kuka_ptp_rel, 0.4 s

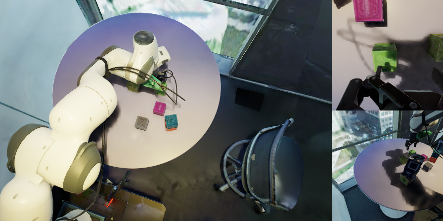R joints -8 47 0 -80 -1 127 -5, 731 -102 106, 2 -1 -100, 2 100 -1, 87. Camera 321 -304 1051, 28 9 -95, 30 -95 0

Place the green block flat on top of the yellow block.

PTP_REL {A1 -1.21, A2 1.65, A3 -0.04, A4 2.43, A5 -0.06, A6 -1.02, A7 -1.48}
GRIP(88.0)
